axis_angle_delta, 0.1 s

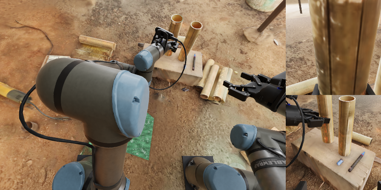R 371 -345 374, 79 38 -48, 43 -90 0, 88. L 677 -140 294, 79 -54 -30, -57 -82 -2, 55. Camera 91 17 818, 41 0 -91, 1 -100 0

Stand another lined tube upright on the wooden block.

left position: 0.2 0.0 -0.1; rotation: -0.28 -0.88 -0.38 0.2; gripper: 1.5
